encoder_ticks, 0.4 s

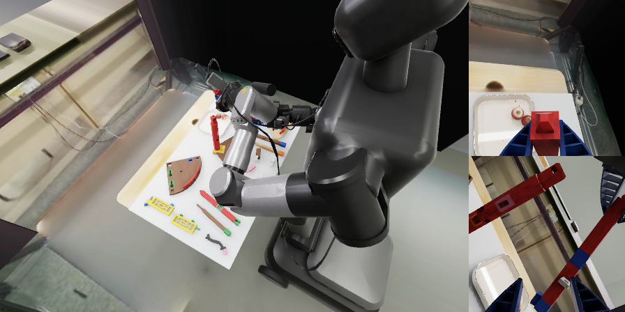R joints 5 -56 57 -114 99 45 -24, 332 -156 199, 92 39 -10, 27 -41 87, 40. L joints -54 19 -54 -106 4 72 6, 473 -121 291, 75 -42 -50, -16 -86 48, 20. Camera 104 436 910, 24 -45 -86, -88 -47 0
2109,1414,2695,746,3177,2558,1778,40,1439,2261,1432,838,2093,2864,2113,20

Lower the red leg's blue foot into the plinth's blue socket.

2055,1344,2663,743,3042,2401,1618,40,1379,2255,1317,873,2074,2876,2172,0
